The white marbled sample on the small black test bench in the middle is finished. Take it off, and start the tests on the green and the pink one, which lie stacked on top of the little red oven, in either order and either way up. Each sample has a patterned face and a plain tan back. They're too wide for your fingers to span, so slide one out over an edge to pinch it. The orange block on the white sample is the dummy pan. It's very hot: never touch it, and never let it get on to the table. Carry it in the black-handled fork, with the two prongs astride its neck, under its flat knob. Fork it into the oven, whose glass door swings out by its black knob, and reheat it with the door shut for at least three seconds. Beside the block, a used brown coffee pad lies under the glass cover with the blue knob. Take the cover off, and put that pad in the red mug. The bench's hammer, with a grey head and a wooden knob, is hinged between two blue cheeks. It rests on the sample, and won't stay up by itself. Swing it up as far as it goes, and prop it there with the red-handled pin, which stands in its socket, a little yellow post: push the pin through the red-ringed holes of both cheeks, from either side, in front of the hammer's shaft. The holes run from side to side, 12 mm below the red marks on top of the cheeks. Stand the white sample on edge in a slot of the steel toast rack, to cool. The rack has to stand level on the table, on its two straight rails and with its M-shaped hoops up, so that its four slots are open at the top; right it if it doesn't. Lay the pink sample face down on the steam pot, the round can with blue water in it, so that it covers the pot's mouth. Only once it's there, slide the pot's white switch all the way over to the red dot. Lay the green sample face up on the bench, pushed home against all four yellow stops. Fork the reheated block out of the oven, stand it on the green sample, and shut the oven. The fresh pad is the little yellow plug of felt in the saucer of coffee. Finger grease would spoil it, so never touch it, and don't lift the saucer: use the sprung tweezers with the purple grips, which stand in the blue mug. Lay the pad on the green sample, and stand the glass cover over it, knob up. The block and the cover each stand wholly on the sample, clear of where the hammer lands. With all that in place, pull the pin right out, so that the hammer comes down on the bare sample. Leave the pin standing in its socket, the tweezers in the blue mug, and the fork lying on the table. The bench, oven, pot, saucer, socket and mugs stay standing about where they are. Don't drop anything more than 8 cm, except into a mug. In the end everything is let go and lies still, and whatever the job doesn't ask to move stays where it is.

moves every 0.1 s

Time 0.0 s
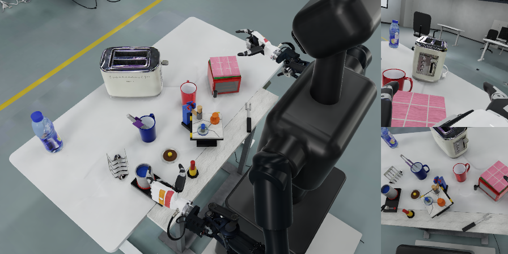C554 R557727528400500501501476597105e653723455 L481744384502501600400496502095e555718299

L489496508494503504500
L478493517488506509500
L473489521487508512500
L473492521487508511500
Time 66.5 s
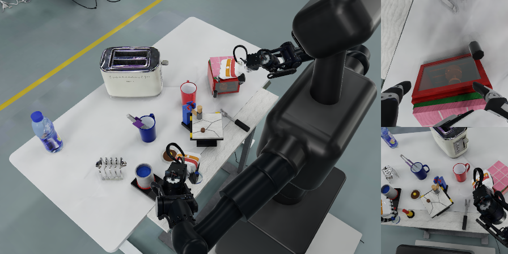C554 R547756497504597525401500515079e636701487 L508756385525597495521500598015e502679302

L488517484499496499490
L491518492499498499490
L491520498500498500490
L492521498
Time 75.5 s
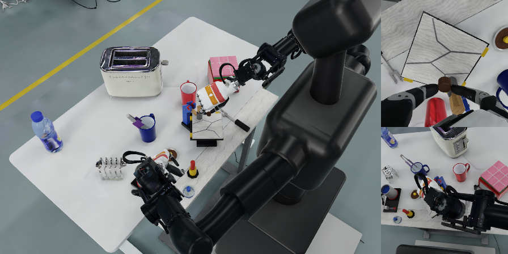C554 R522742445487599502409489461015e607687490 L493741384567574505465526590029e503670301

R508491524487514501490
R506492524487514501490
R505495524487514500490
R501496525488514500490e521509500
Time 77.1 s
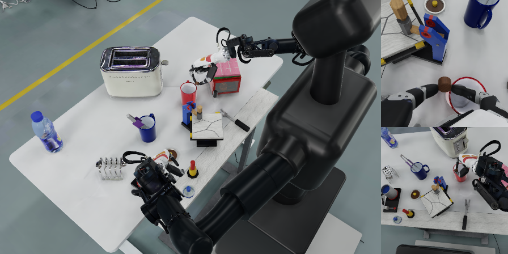C554 R511744485463578449414493550015e617698489 L493741384567574505465526590029e503670301

R479510520491511501490
R483508516493508501490
R489503509495504501490
R493506506497503500490
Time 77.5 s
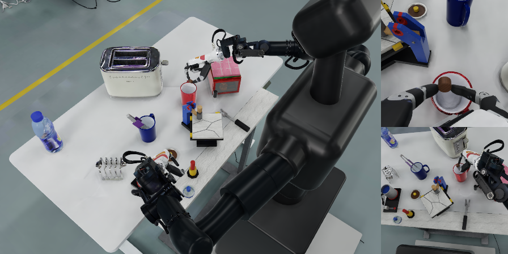C554 R505747491458572446419497559015e611700486 L493741384567574505465526590030e503670301

R495509504
R495510503499502500490
R495508503499502501490
R496506503
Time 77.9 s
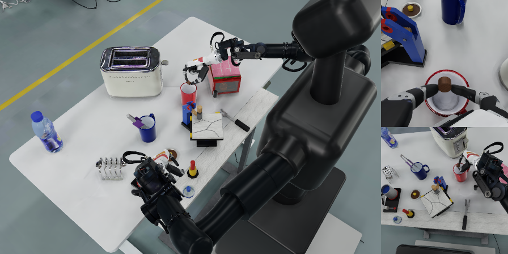C554 R504751492456571445421498561015e609702485 L493741384567574505465526590030e503670301

R498506503499501500490
R498506502
R497506502499501500490
R497505502
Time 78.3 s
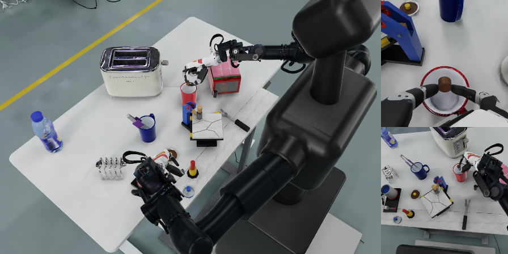C554 R503754493455570445422500562015e607702484 L493741384567574505465526590030e503670301

R498502502
hold
R499498501
R499498500
R499498500
R499498500
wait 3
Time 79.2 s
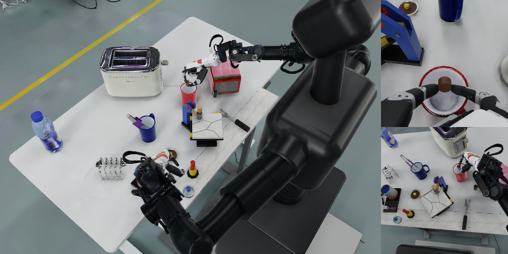C554 R503754493455570445422499562015e607703484 L493741384567574505465526590030e503670301

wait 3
R500500500500501500524
R500500500500501500524
R500501500499500500513
R501501500499500500505
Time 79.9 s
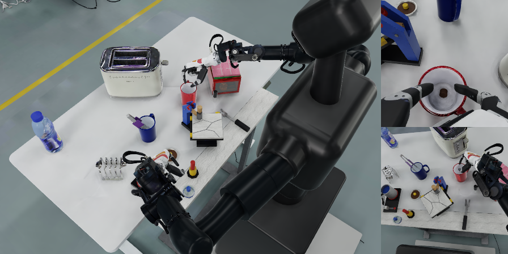C554 R503754493455570445422499563026e607703484 L493741384567574505465526590030e503670301

hold
hold
hold
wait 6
R501483496
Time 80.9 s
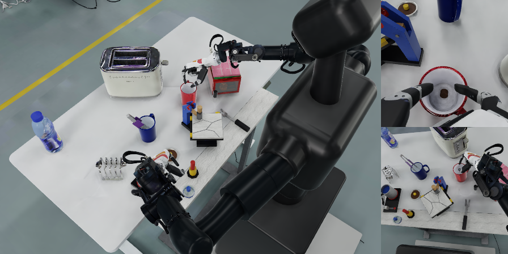C554 R503753493455570445422500563027e608703484 L493741384567574505465526590030e503670301

R503465492498500501500
R506468482495501504522
R510481474493502504522
R514491469492502503511
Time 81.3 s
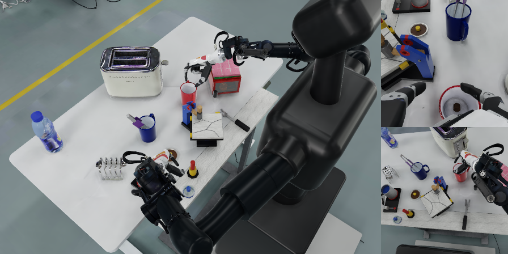C554 R506742484451563440424502565045e614703486 L493741384567574505465526590030e503670301

R508494482496502503500
R508496481495502503524
R512495474493503503524
R514495467492502504512
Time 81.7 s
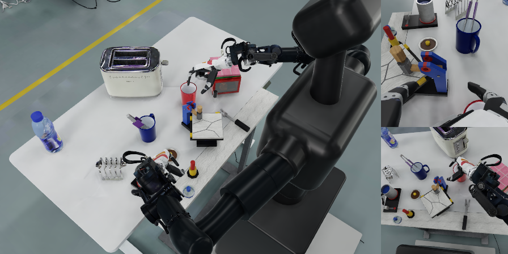C554 R510740474446556437426504567065e621706484 L493741384567574505465526590030e503670301

R509498480495501502500
R509500480494501502520e511499501
R511497474493503504520e514500500
R515499466492502504510
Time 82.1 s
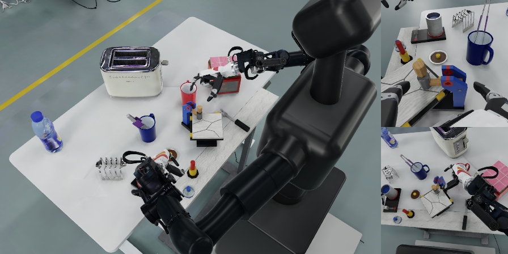C554 R514738464441546434427506569082e626708483 L493741384567574505465526590030e503670301

R510500479495501502500
R509502480495502502505
R511500473493503504505
R515502464491502503500e512506494
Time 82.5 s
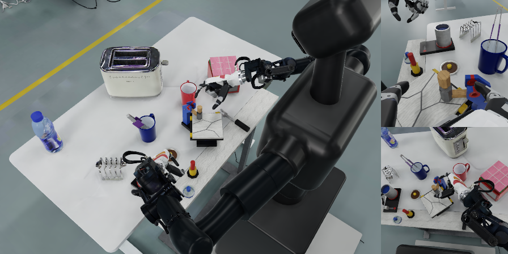C554 R519738453437537432429510570084e631712480 L493741384567574505465526590030e503670301

R509502478494501502500e505498501
R509503479495501502500
R511503473493502504500
R514505464491502504500
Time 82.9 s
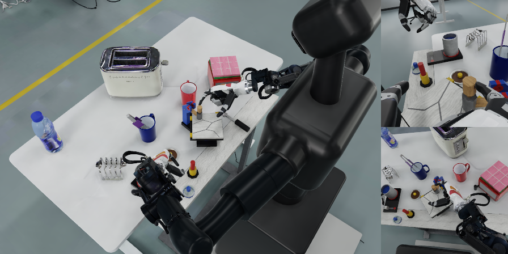C554 R522738445432528432432511572086e634714477 L493741384567574505465526590030e503670301

R510505475494500502500
R509513473493499501500
R509521472491500501500
R502515482492499499500
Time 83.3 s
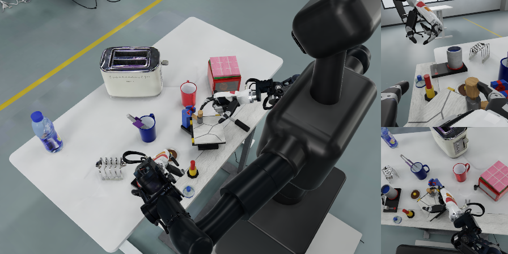C554 R523738438429516432433511573087e637719472 L493741384567574505465526590030e503670301

R496510497495498496500
R494501504496498498500
R492489504495499501500e497502498
R489483508496500504500
